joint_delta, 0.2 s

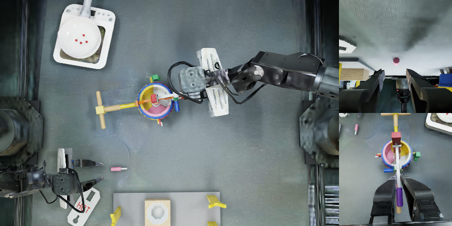R joints -24 -2 26 -143 -36 122, 97 -37 142, -12 63 -77, 98 18 0, 5. L joints -54 -2 71 -74 -47 25, -111 200 35, 5 -82 -57, 100 6 -1, 31. Camera 0 7 849, 7 0 -100, 0 -100 0

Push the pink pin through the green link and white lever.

R500500500500500500495 L549547485582504450501
